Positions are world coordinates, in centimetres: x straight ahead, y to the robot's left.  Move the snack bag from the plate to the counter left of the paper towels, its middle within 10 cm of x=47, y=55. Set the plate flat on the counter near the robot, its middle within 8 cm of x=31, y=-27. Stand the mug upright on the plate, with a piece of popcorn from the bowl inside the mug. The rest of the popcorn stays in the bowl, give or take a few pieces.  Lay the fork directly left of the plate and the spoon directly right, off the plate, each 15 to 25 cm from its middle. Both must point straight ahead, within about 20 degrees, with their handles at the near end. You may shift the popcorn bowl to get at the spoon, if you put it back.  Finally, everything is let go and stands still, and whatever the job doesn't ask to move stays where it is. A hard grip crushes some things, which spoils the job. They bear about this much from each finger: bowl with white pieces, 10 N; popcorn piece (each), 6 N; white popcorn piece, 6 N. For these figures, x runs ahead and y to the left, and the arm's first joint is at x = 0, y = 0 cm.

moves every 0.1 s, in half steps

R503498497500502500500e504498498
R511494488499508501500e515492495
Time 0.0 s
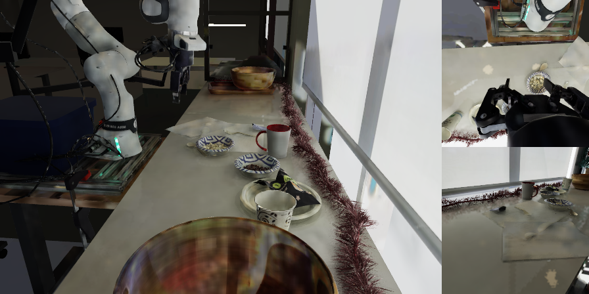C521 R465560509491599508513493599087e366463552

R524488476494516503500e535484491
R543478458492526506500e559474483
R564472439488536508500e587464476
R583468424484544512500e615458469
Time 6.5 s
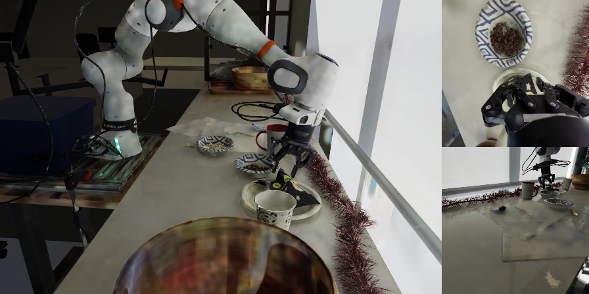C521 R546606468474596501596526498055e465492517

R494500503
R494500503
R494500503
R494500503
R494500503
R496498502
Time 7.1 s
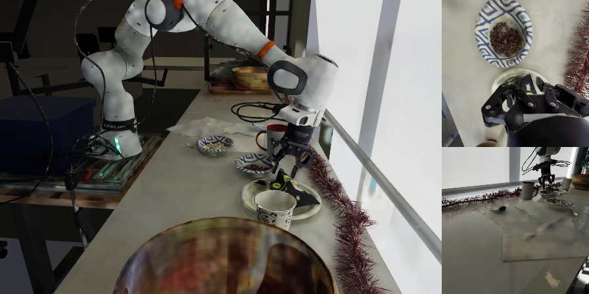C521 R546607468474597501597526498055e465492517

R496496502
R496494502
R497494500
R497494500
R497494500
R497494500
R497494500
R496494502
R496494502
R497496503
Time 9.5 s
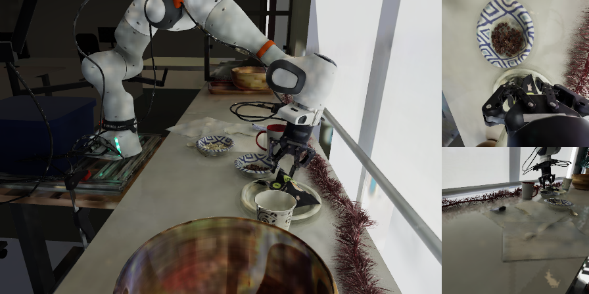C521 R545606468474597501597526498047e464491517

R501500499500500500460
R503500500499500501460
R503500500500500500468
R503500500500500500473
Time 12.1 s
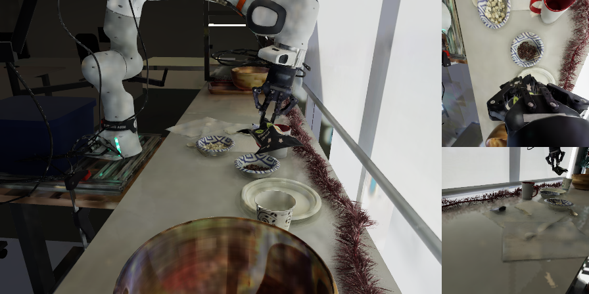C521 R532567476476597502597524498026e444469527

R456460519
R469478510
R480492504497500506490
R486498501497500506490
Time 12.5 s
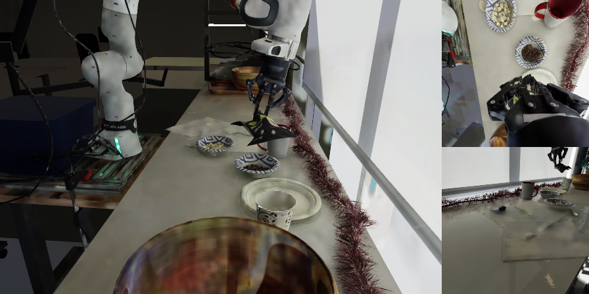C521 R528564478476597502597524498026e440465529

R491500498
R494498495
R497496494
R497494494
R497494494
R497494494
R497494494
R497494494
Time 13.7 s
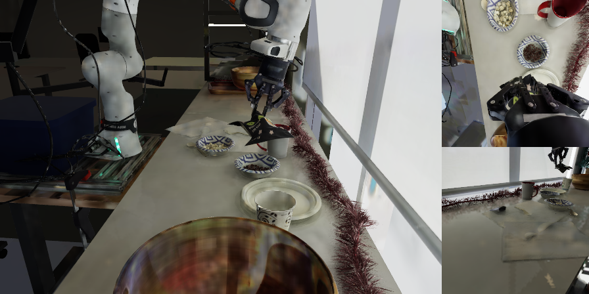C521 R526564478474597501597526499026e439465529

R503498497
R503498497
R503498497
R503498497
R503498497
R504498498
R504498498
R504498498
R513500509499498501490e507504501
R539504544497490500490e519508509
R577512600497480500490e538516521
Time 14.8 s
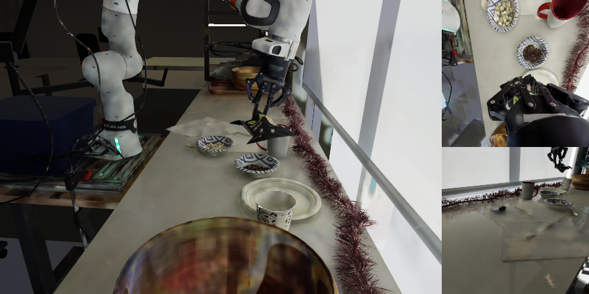C521 R528563481474597500597526501026e440465530

R615522668496466502490e558526537
R644534737494454503490e579540556
R613532685496464504490e570538542
R612540724496458504490e579548556
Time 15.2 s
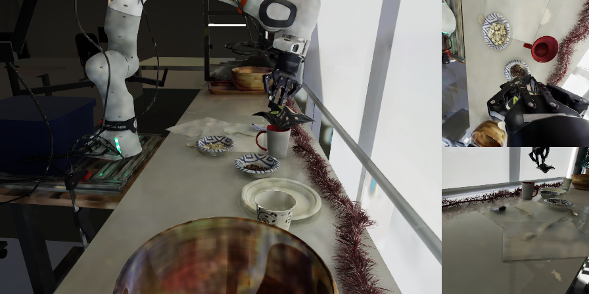C521 R545566514474596492594527521026e447468539

R604546774497450503490e583556576
R580538712499460501490e566548558
R568546782499452501490e568558586
R541552841499444501490e564568610
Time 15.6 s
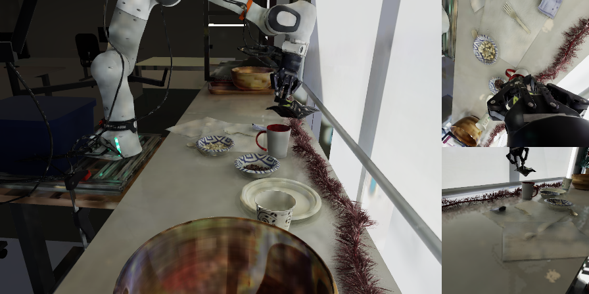C521 R555570555477596485586527543025e454473550

R527542763500458503490e552558585
R496550816499452501490e545568611
R496538703501468501490e534554572
R464546762503460503490e527564598
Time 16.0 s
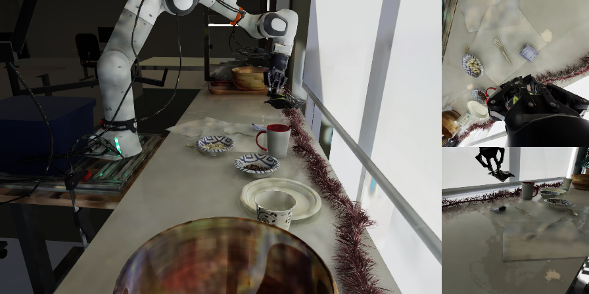C521 R552576600482596479573528563025e458480566

R419552814503450503490e515574620
R433544751503462503490e511562597
R393548777503458503490e498570615
R366550771504458504490e487572615
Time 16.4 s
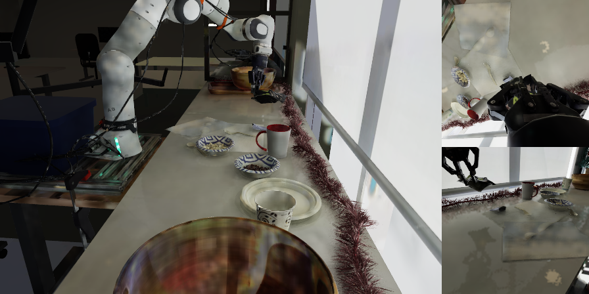C521 R536581643487596476556527578025e457486582

R404540694504470504490e492560582
R385542691503470503490e484562586
R384540671504472504490e481560577
R385538655506474505490e479556570
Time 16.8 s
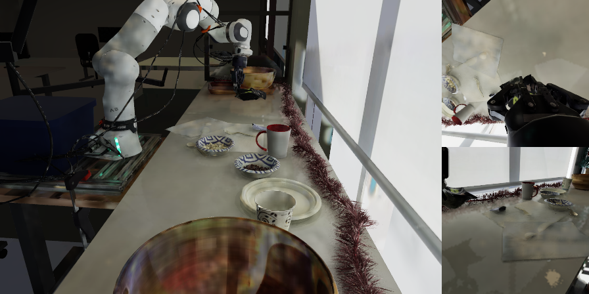C521 R515585673490596475541527587025e452492594

R412532617504482504490e484548556
R455524567503490503490e496536534
R491516530
R510512509
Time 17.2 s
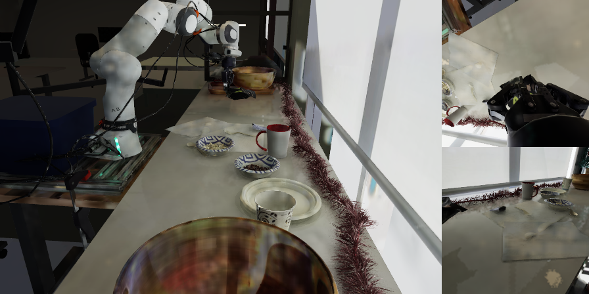C521 R505587684493596474535526590025e449496600

R514510505503502506490
R509512505503502506490
R505514507503500506490
R503514508503500506490
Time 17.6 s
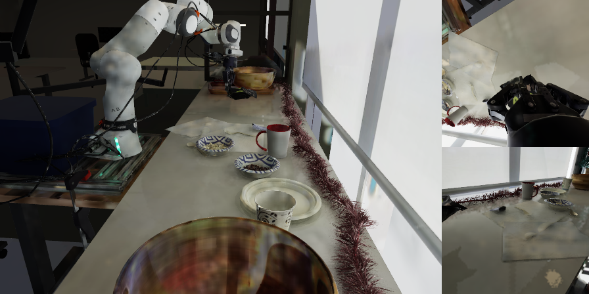C521 R507587683492596474536526590025e449496600

R502514510503500506490
R502514510503500506490
R502514510503500506490
R500514508503500506490
R500514508503500506490
R500514508503500506490
R500514508503500506490
R500534508503500506490
R500554508503500506490
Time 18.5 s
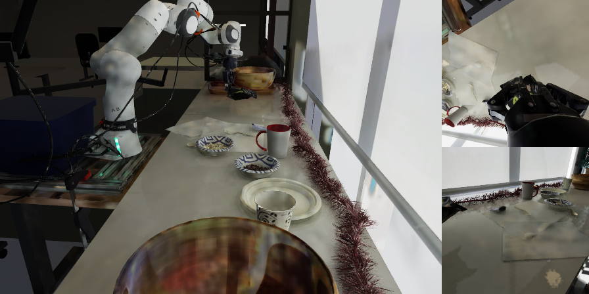C521 R506588683492596474536527589025e450497600

R502570510
R503574511
R505568513507498501490
R506556511506500500490
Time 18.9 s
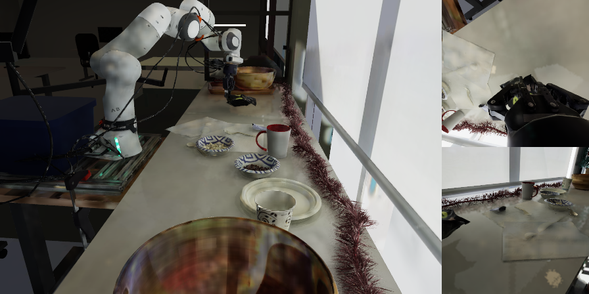C521 R506597683490596474535528589025e451500602

R505544510
R503536508
R503532508
R505532507
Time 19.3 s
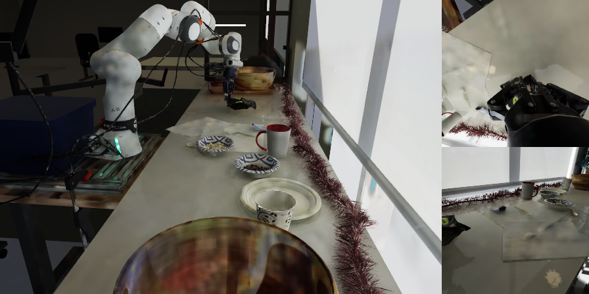C521 R506601683490596474535528589025e452502602

R505532507
R505534507
R503530506
R503524506
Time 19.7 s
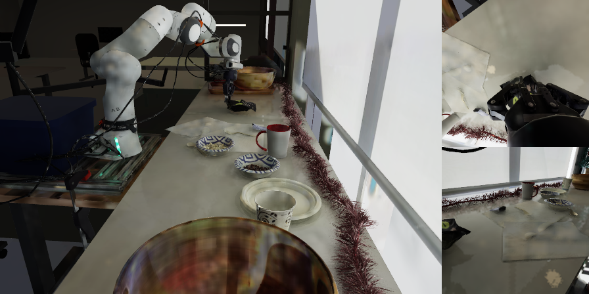C521 R506603684490596474535528590024e452503603

R503518506
R504514504504500498525
R504512504504500498525
R503512503503500500525
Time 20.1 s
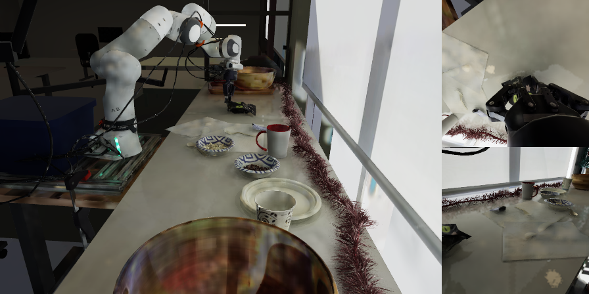C521 R507604684491596474535527590037e452504603

R501510501503500500517
R501510501503500500508
R501510501
R501510501
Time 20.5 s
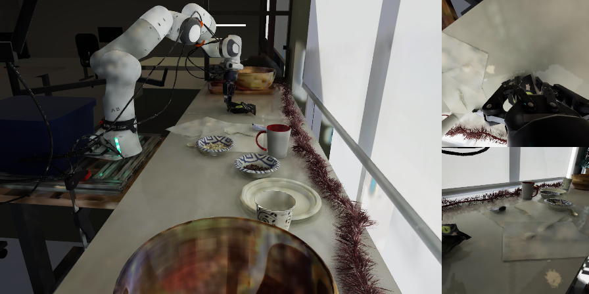C521 R507604684491596475535527590050e452504603

R501510501
R500508500
R497506500
hold
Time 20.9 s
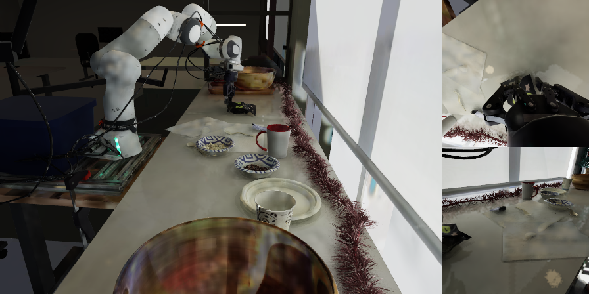C521 R507605684491596475535526590050e453504602

hold
hold
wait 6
R503478503
R505456510
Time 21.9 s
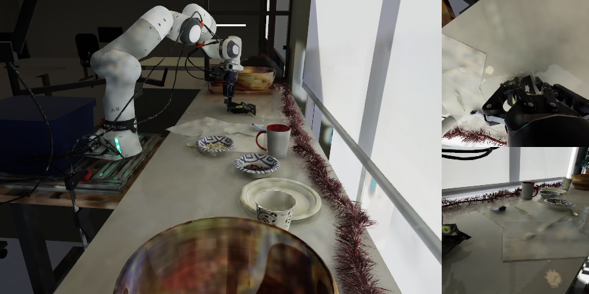C521 R507605685491597476535526590050e453503602

R508434500
R512418487500500500500
R512434454503500500500
R511454426
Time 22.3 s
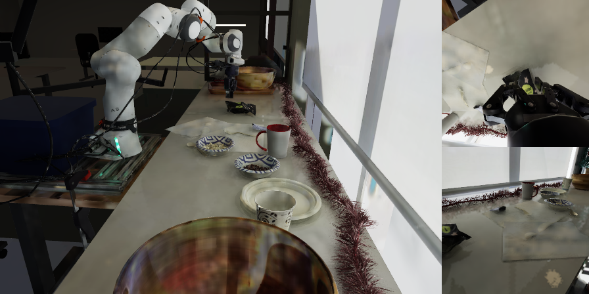C521 R509597684492597478536523590050e452499600

R506478402504500501500
R502492391
R496496385504496501500
R493494386507496501500
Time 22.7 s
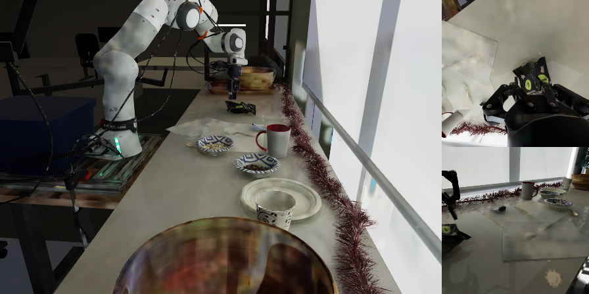C521 R513597670493598480538521590050e453489591

R491492389507496501474
R489490390507496501474
R491490391510496501477
R491490394510496501488
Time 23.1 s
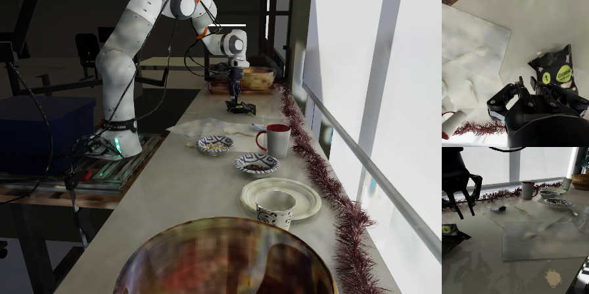C521 R515598655495598482538518591025e450480581

R493490396511498502500
R493490396511498502500
R495490398510498501500
R497490400510498501500
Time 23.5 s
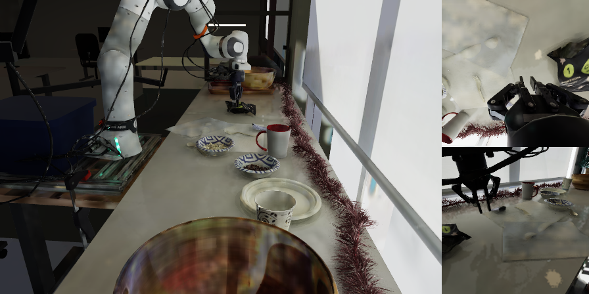C521 R516599640496599485538515591024e447473573

R498490401510498501500
R500490402511500499500
R503490402511500499500
R503490402511500499500
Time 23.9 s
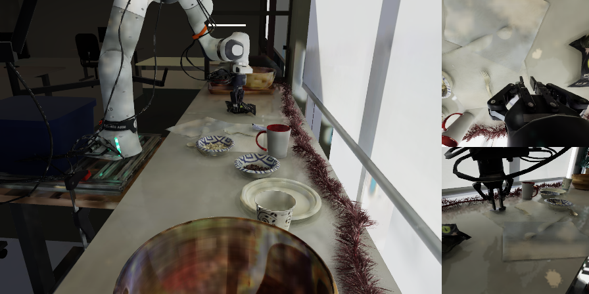C521 R517600625497599488538512592024e444468567

R504490404511498499500
R506490405511498499500
R507490406511498499500
R509490408511498499500
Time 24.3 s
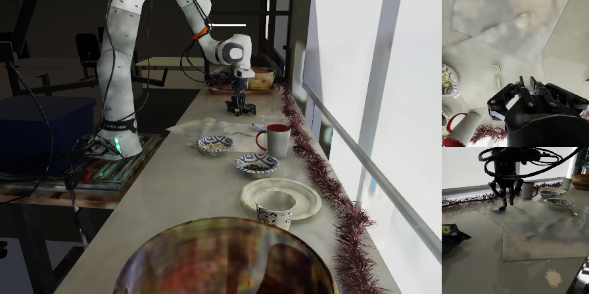C521 R519601610498600492538509592024e440465562

R509490408513500498500
R510492412511500497500
R506488437510498498500
R506488446508498500500
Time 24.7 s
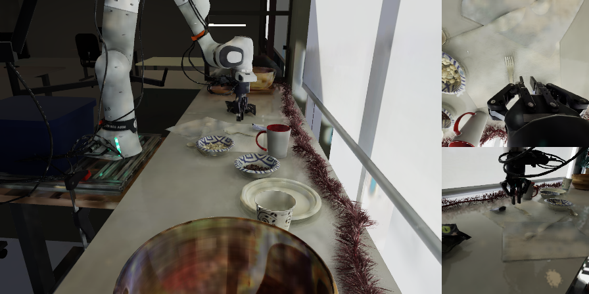C521 R520603597498600495539505592024e438463557

R506488454508498500500
R509488457508498497500
R511488461507498498500
R508486467507500498500
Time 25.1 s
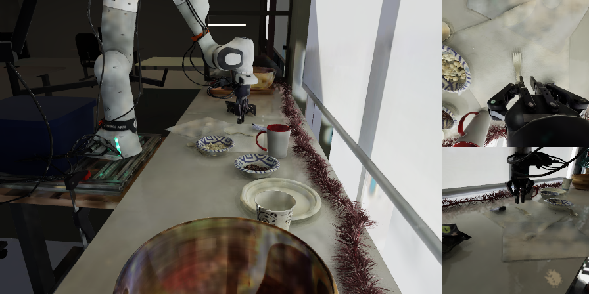C521 R520603590499600496538504592024e437463556

R509486473507500498500
R509484478507500498500
R509486481507498498500
R509486481507498498500
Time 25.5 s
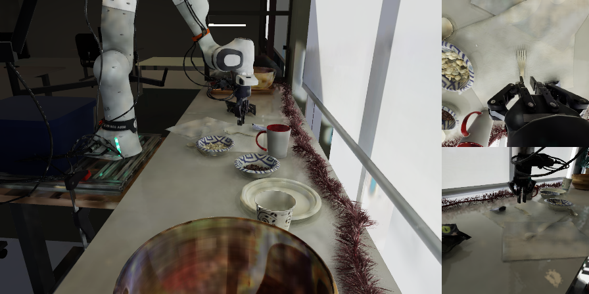C521 R521604587499600497539503592024e437462554

R509486481507498498500
R511484483
R508484488
R508482494
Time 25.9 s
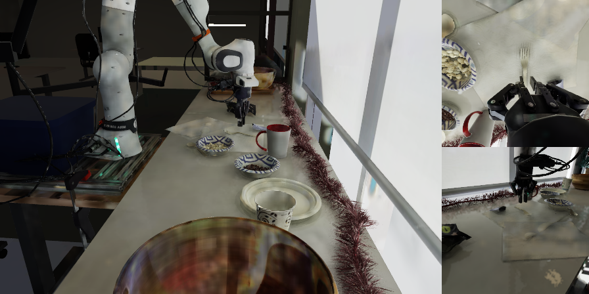C521 R521604585500600498538502592024e437462554

R507482498
R508482500
R508484500
R508484500
R508484500
R508484500
R508484500
R508484500
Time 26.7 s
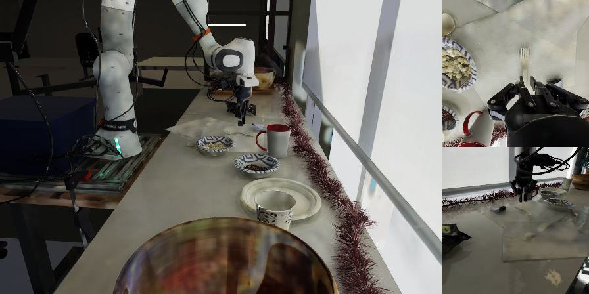C521 R521603584500600500538500592024e436462554

R506488500
R503494503
hold
hold
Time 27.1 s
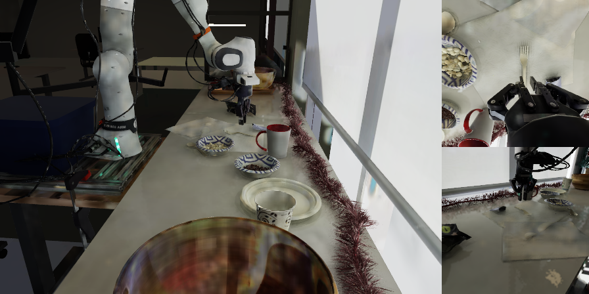C521 R522602584501600500538499592024e435461553

hold
hold
hold
hold
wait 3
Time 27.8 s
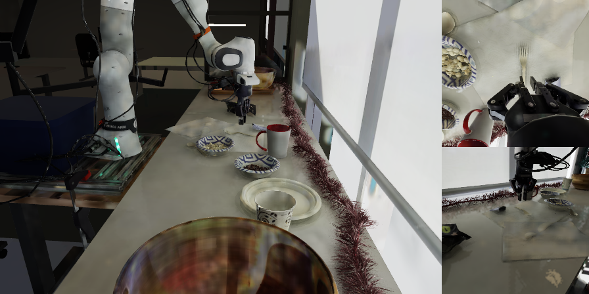C521 R522602585501600501538499593024e435462554

hold
R497514500499496501500
R496528502499494501500
R494542503499494501500
R496548502
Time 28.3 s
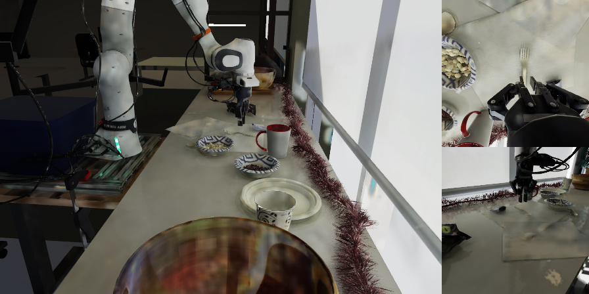C521 R520604585499600500536500593024e437462554

R501548501
R506542500500496497500
R508536500
R510532498498496496500
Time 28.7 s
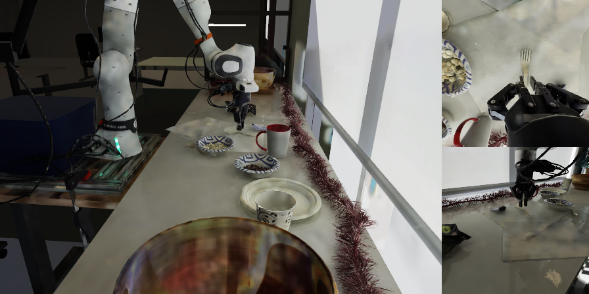C521 R520609585498600501536500593024e440464554

R510530498498496496500
R510528498498496496500
R510526498498496496500
R513520498497496494500
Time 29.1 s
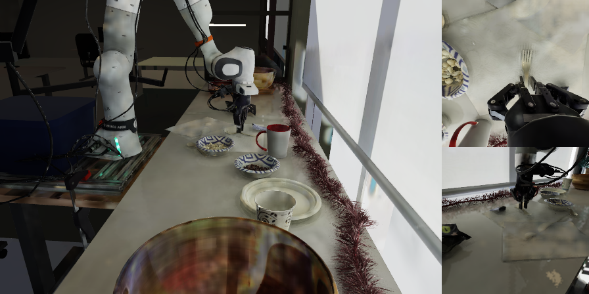C521 R519612585497600501536500593024e442465555

R513516498497496494500
R511512499497498494500
R511510499
R511510499
R511510499
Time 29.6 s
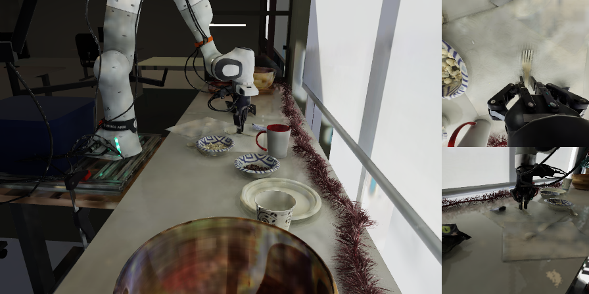C521 R520612585498600501535500594024e442465555

R511510499
R508510500
R506508500
R504504501
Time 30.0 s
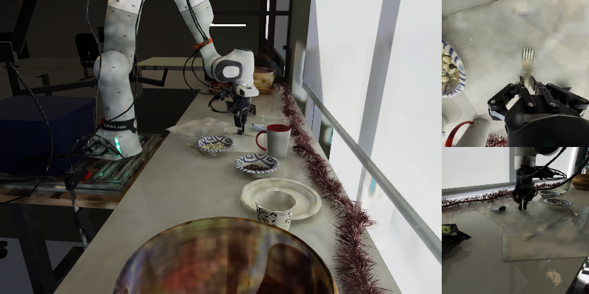C521 R521614585500600500534500594024e443466555

hold
R501496501
R503496500
R501496501
R501496501
R501496501
R501496501
R501496501
R501496501
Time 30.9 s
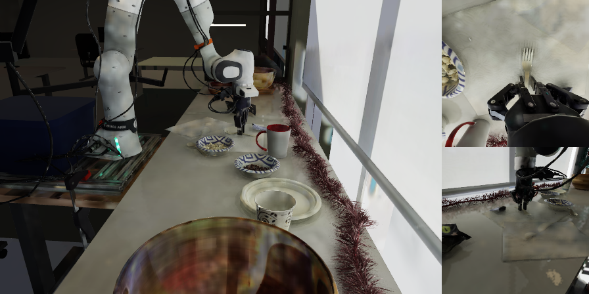C521 R521614585500600500535500594024e444466555

R501496501500500500476
R501496501500500500476
R500496500500500500479
R500498500500500500489
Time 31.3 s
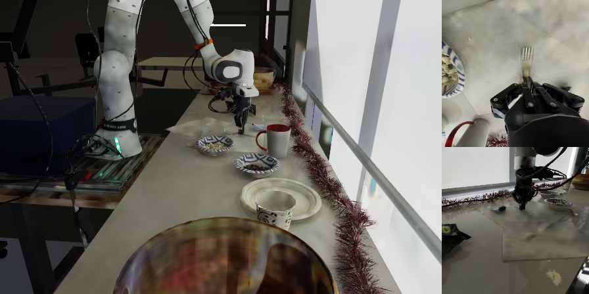C521 R521614585500600500535500594009e443466555

R500498500500500500491
R500498500500500500491
R500498500500500500491
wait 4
R499482499
R497466497
R493450493501510501491
R487440488500522503491
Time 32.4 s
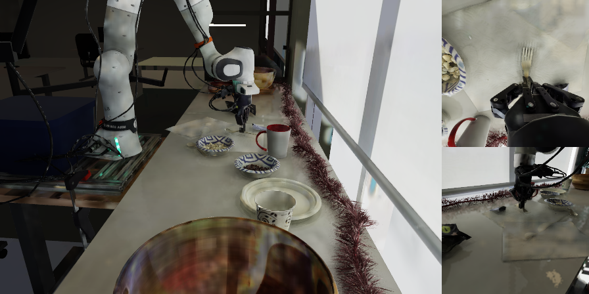C521 R522611585501600500536500593009e442465555

R479436481502534504491
R472436477502542504491
R468446476502542504491
R464454478502538504491
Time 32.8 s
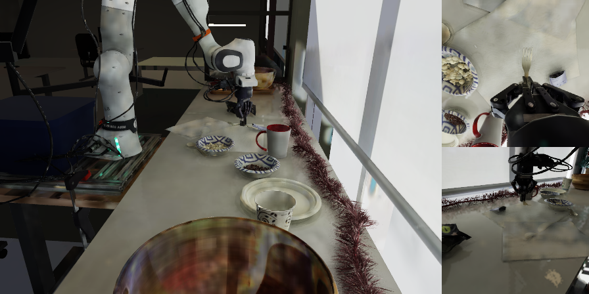C521 R522603582502600499553500585009e436462554

R464470483502526504491
R467482489503516506491
R471490493503508506491
R474494495503506506491
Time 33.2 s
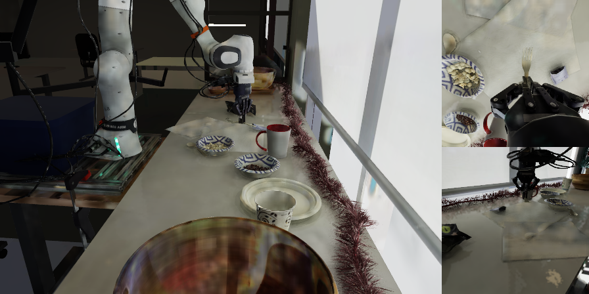C521 R521600581502600499559500581009e433460553

R476496497503504506491
R477496498504504504491
R477496498504504504491
R479496497504504504491
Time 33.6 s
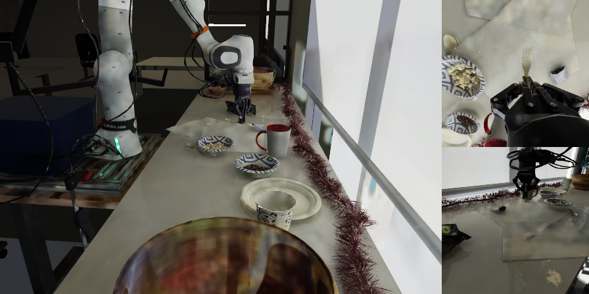C521 R521600581502600499559500580009e432460553

R479494497
R479494497
R479494497
R479494497
R479494497
R481494497
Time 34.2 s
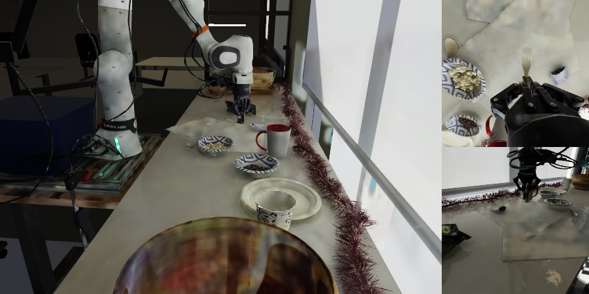C521 R519600581501600500561500579009e432460553

R487494496
R494496497
hold
hold
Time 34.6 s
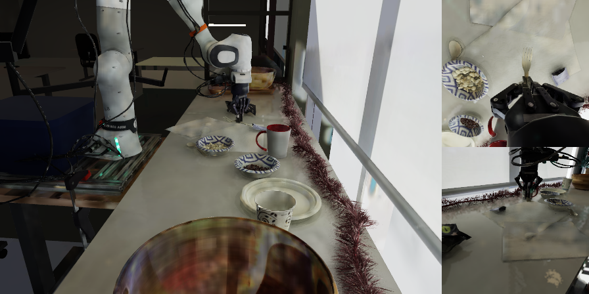C521 R518599581500600500561499579009e430459553

R501504499
R503504500
R503504500
R503504500
R503504500
R503504500
R504502501
R504502501
R497502489500510500491
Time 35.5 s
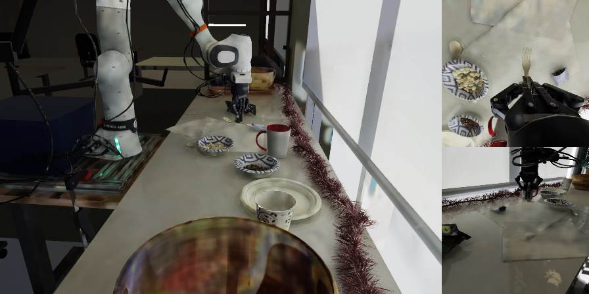C521 R518599580500600501561500579009e430459553

R491502478500522500491
R480500463500538500491
R473498456499548499491
R470496453499554499491
